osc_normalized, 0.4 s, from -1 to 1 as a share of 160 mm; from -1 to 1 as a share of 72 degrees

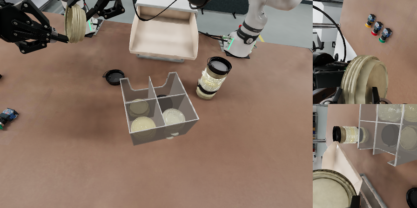R 586 -250 329, -44 74 -50, 26 -43 -86, 1. L 552 -200 390, 44 -71 -55, -28 47 -84, 39. Camera 932 5 567, -59 2 -81, -9 99 9

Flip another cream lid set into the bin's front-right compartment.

[0.005, -0.017, 0.015, 0.006, 0.006, 0.005, 0.46, -0.006, 0.006, -0.006, 0.000, 0.000, 0.000, 1.00]
